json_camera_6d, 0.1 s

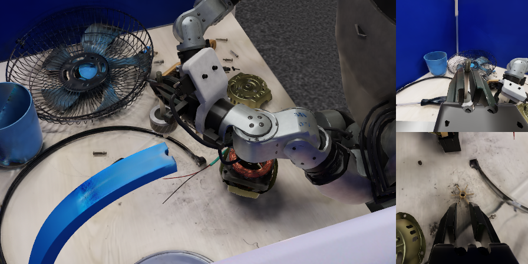R 7 -26 887, 15 98 11, -98 16 -14, 19. L -56 -70 668, -75 -45 48, 66 -58 49, 8. Camera 668, 0 -66 -75
{"right": {"position": [0.007, -0.026, 0.887], "rotation": [0.157, 0.088, -0.984, -0.977, 0.163, -0.141], "gripper": 0.019}, "left": {"position": [-0.056, -0.070, 0.668], "rotation": [-0.056, -0.681, -0.730, 0.657, -0.576, 0.486], "gripper": 0.008}}

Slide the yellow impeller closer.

{"right": {"position": [0.009, -0.020, 0.879], "rotation": [0.137, 0.082, -0.987, -0.982, 0.144, -0.124], "gripper": 0.000}, "left": {"position": [-0.056, -0.070, 0.668], "rotation": [-0.056, -0.681, -0.730, 0.658, -0.575, 0.486], "gripper": 0.000}}
